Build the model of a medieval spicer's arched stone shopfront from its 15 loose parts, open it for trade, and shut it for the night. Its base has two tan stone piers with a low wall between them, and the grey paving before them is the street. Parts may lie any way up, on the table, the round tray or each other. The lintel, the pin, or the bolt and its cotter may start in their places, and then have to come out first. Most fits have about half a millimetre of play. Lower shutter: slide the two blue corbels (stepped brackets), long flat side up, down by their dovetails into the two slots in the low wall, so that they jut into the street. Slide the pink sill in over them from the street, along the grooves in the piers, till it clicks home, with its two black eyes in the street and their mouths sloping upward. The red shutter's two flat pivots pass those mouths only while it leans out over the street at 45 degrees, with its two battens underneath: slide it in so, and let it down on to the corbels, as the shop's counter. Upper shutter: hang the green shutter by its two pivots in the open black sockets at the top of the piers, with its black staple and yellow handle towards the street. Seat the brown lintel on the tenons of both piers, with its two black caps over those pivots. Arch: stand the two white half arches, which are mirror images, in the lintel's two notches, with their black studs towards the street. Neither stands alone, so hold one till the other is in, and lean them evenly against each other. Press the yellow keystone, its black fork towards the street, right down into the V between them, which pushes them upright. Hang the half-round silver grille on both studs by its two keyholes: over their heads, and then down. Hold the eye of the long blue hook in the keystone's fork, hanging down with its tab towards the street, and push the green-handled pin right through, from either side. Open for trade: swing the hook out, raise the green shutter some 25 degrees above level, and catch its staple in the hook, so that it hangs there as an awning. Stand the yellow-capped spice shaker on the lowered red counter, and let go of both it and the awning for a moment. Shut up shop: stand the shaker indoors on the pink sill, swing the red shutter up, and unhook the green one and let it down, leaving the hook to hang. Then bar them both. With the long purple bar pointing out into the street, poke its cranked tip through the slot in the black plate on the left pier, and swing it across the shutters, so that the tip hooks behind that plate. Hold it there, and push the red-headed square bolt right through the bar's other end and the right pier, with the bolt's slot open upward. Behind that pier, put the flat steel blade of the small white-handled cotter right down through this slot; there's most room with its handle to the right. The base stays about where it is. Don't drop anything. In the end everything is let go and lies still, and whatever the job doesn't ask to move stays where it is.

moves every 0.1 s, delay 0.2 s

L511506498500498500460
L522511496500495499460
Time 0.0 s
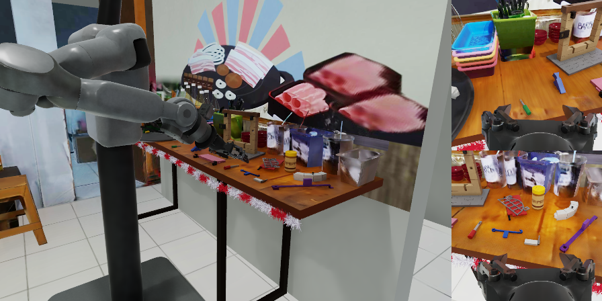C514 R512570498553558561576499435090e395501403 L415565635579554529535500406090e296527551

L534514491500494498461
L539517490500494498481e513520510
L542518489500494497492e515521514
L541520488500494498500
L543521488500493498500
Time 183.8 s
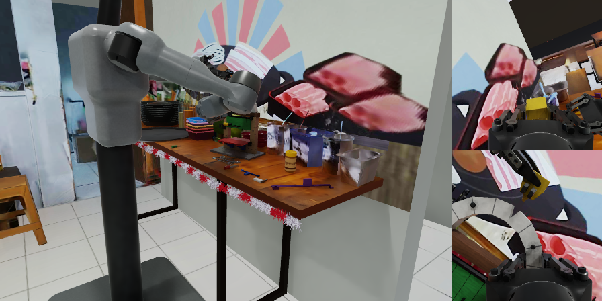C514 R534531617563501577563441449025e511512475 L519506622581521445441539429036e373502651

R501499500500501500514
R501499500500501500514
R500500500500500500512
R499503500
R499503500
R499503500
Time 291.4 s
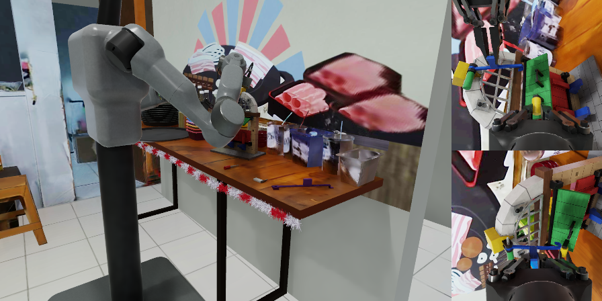C514 R507528614501545589464584459013e496536468 L499550623592539507466586461015e346545621

L500501501
Le501504496
L500498500e502504496
L500497500
L500497500
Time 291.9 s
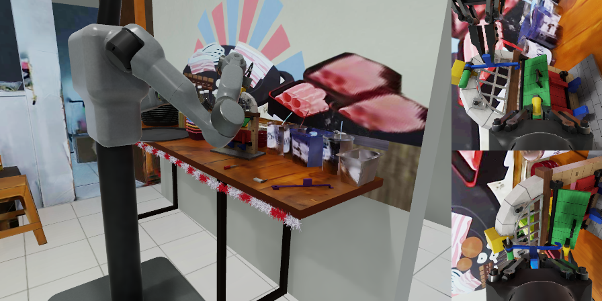C514 R507528614501545589464584459013e496536468 L499552623592539508467586461015e346546619

L500497500
L500497500
L500497500
L501498500
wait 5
R501502501505501496490 L501506502
R502505503510501492490 L503514503
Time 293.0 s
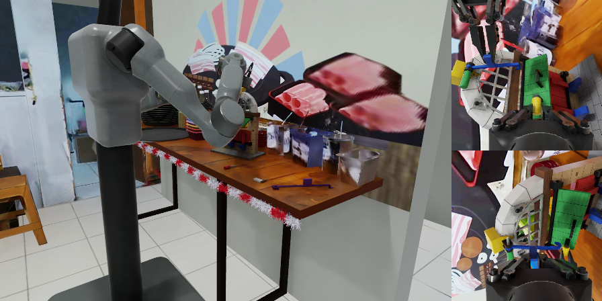C514 R507528614501545589464584459013e495537466 L499552623592538508467586462015e346546618

R502509502512501490490e473524484 L505519506
R502509501512501490490e471524486 L506518508
R502508502512501491490 L508515510
R503508502511500491490 L509514512
R504507503511500490490 L506508508500499501514
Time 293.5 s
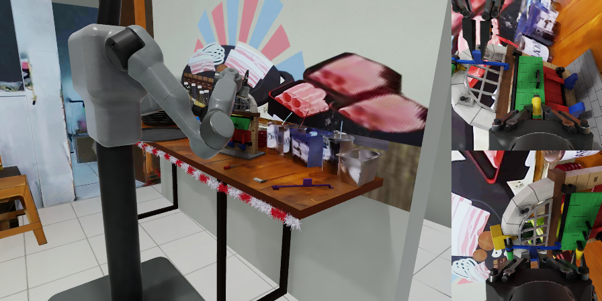C514 R508530616508526596479595476013e487543461 L501558625592538508467586462015e346547618

R504507503512500490490 L502504503500499501510
R504507503512500490490 L492498500500500500508
R505507504512501490490 L484492501
R504505502506501495514 L479490502
R501504500501500500512 L479490502
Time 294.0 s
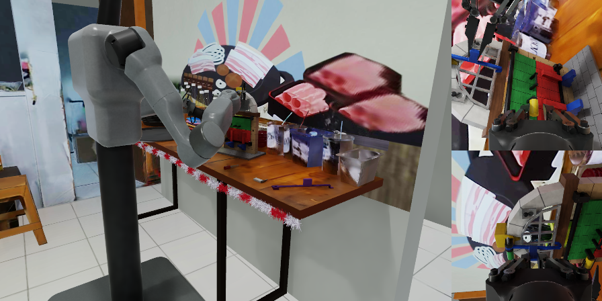C514 R510531618511502599498600498013e480548456 L501561626592539507467586461025e346547617

R501501500500500500510 L487493503
R502500493 L496496503
R502500487 L500498503
R502501484 L499499504
R503501490 L499499503
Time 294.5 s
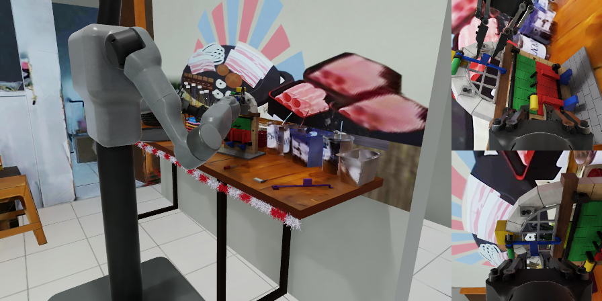C514 R510532618510499599500600501024e478549455 L495558626592539507467586462025e340545618

R503501492e503494490 L500499503
R503500492e503494490 L500499504
R502501492 L500499504
R502501492 L500499504
R503500492 L500499504
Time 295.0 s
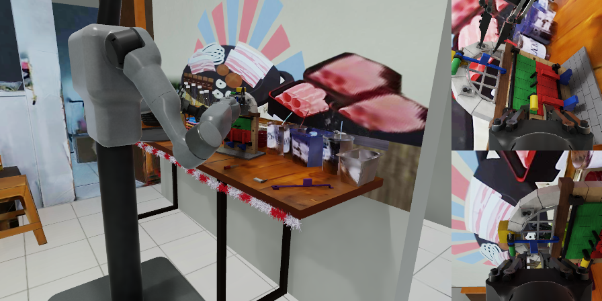C514 R509532613510499599500600501024e478547450 L495558626592539507467586462025e340545618

R504500492 L500499504
R503500493 L500499503
R503500496 L500499502
R503500498
R503500498
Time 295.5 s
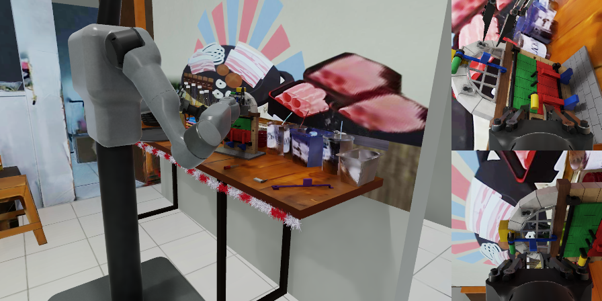C514 R509533611510499599500600501024e477546447 L495558626592539508467586461025e340545618

R503500498
R503500499
R504499499
R504499499
R504499499
R504499499
R504499499
R503500499
R502500499
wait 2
R505506489494501497512
R509513478489503494512
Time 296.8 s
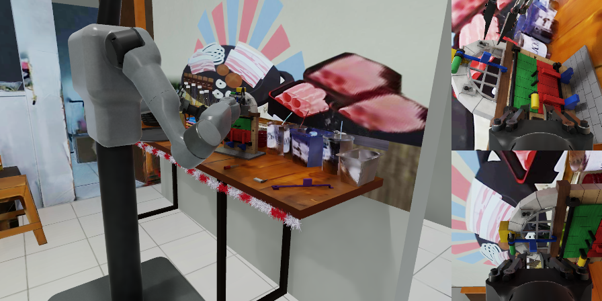C514 R510532610511499599500600501024e477545446 L495558627592539508467586462025e340545618

R514518463483504491508
R516525454479505490500
R519525448477506488500
R518527447476506488500e514448462
R518527447477506488500e513447467
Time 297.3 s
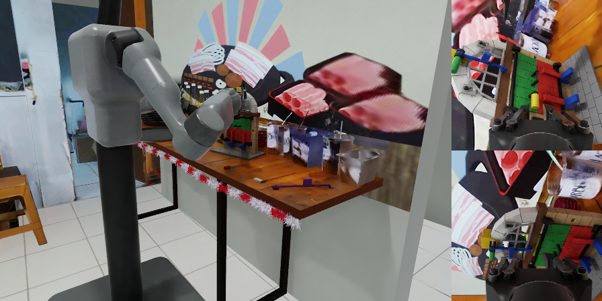C514 R516541595519523596512596475035e481534434 L495558627592539508467586462025e340545618

R518528446477506487500
R518528446477507487500
R516529447478508488500
R516529448479508489500
R515529448480507490500e503472490
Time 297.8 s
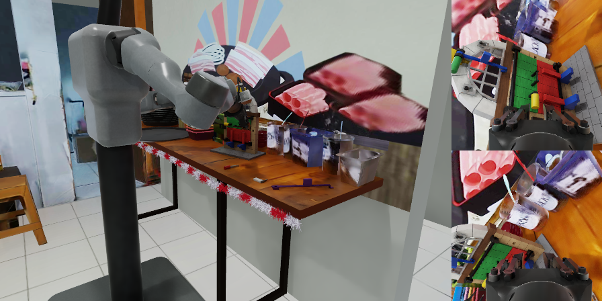C514 R528556565542553574525571434035e485512420 L495558627592539508467586462025e340545618

R515529448481508489500e503476493
R517528447481508488500
R514528449483508489500
R515529449484509490500
R513532448484509491500
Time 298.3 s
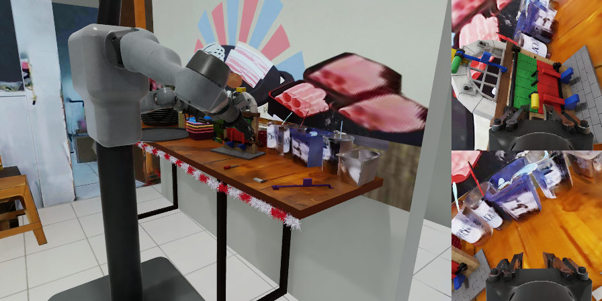C514 R538567541562562548526542413035e485503417 L495558627592539508467586462025e340545618

R514532448485509490500
R514533448486509490500
R513534448486509490500
R510529457489508492500
R506525467492506495500e501507504
